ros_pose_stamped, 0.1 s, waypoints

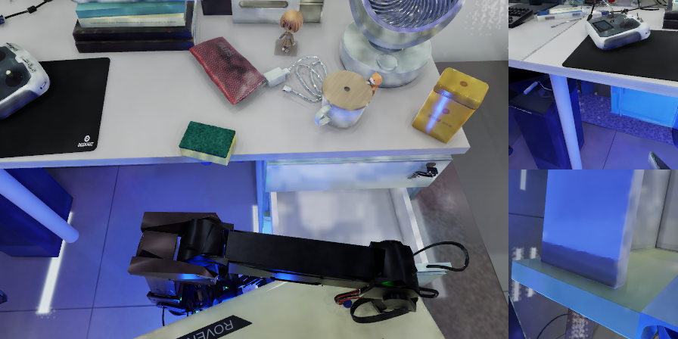R 131 -144 -248, -3 -82 -58, -6 -58 82, 87. L 235 301 108, 98 5 -21, 4 -100 -6, 87. Camera -38 -58 597, 48 -19 -86, -37 -93 0
right_pose: {position: {x: 0.1312, y: -0.1443, z: -0.2480}, orientation: {x: 0.888, y: -0.032, z: -0.001, w: 0.459}}
right_gripper: {position: 0.0872}
left_pose: {position: {x: 0.2354, y: 0.3011, z: 0.1079}, orientation: {x: -0.779, y: 0.003, z: -0.626, w: 0.035}}
left_gripper: {position: 0.0872}

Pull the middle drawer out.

right_pose: {position: {x: 0.1267, y: -0.1102, z: -0.2480}, orientation: {x: 0.901, y: -0.062, z: -0.032, w: 0.427}}
right_gripper: {position: 0.0868}
left_pose: {position: {x: 0.2354, y: 0.3011, z: 0.1081}, orientation: {x: -0.779, y: 0.003, z: -0.626, w: 0.035}}
